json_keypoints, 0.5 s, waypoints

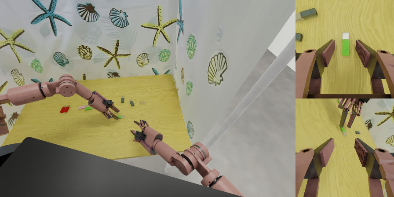R 375 167 96, 53 68 -51, 77 -14 62, 42. L 459 309 32, 17 -48 -86, -94 -34 0, 43. Base. Head 15 50. Camera 59 18 728, 62 16 -77, 25 -97 0
{"right": {"points": [311.6, 84.9, 156.6, 351.0, 171.0, 76.8, 398.7, 162.5, 114.9]}, "left": {"points": [438.8, 366.4, 135.6, 429.4, 298.3, 32.3, 488.9, 319.7, 32.1]}, "base": [0.0, 0.0, 0.000], "head": [0.261, 0.872]}

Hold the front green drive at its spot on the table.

{"right": {"points": [311.7, 84.9, 156.9, 351.1, 171.1, 77.0, 398.9, 162.5, 115.3]}, "left": {"points": [435.5, 368.1, 132.0, 425.4, 299.8, 28.7, 486.0, 321.4, 28.5]}, "head": [0.261, 0.870]}
